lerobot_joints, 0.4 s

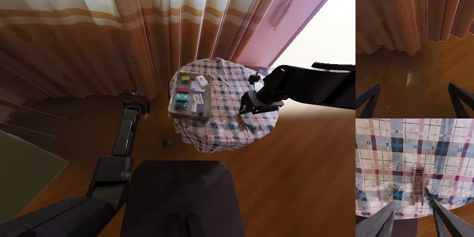R joints -81 58 97 -127 -99 -67 64, 446 -261 79, 3 1 -100, 4 -100 -1, 52. L joints 7 -8 -1 87 1 1 -34, 616 265 -82, 86 8 -51, 1 -99 -14, 99. Torso joints 240. Base. Camera 219 28 418, 50 0 -87, 0 -100 0
{"right_j1.pos": -80.7, "right_j2.pos": 57.8, "right_j3.pos": 97.0, "right_j4.pos": -127.1, "right_j5.pos": -98.9, "right_j6.pos": -66.7, "right_j7.pos": 64.5, "right_grip.pos": 52, "left_j1.pos": 6.7, "left_j2.pos": -8.5, "left_j3.pos": -1.0, "left_j4.pos": 86.6, "left_j5.pos": 0.5, "left_j6.pos": 0.9, "left_j7.pos": -34.1, "left_grip.pos": 99, "t1.pos": 240.0, "forward.pos": 0.0, "left.pos": 0.0, "turn_left.pos": 0.0}

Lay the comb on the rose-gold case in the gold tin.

{"right_j1.pos": -78.4, "right_j2.pos": 57.8, "right_j3.pos": 97.1, "right_j4.pos": -127.0, "right_j5.pos": -98.9, "right_j6.pos": -66.2, "right_j7.pos": 62.6, "right_grip.pos": 53, "left_j1.pos": 6.7, "left_j2.pos": -8.5, "left_j3.pos": -1.0, "left_j4.pos": 86.6, "left_j5.pos": 0.5, "left_j6.pos": 0.9, "left_j7.pos": -34.1, "left_grip.pos": 99, "t1.pos": 240.0, "forward.pos": 0.0, "left.pos": 0.0, "turn_left.pos": 0.0}
